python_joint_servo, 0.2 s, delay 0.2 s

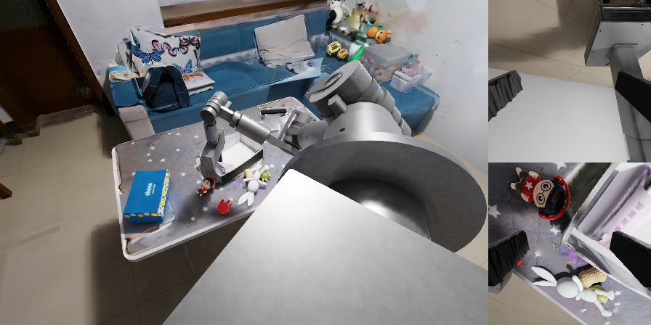R joints 127 -47 -104 -78 36 111 -8, 553 -512 123, 2 -3 -100, 41 -91 4, 83. L joints 9 77 -138 13 42 119 -16, 542 450 161, -73 0 -68, 0 -100 0, 96. Torso joints 144. Base. Head -52 48. Camera 40 -49 918, 41 -53 -75, -80 -60 -1
right.servo_j([2.221, -0.818, -1.816, -1.369, 0.626, 1.936, -0.148])
right.gripper.move(0.083)
left.servo_j([0.163, 1.337, -2.400, 0.220, 0.739, 2.080, -0.288])
left.gripper.move(0.096)
torso.move(0.144)
base.move(0.000, 0.000, 0.000)
head.move(-0.915, 0.839)

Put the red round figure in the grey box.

right.servo_j([2.092, -0.866, -1.969, -1.621, 0.713, 1.920, -0.473])
right.gripper.move(0.082)
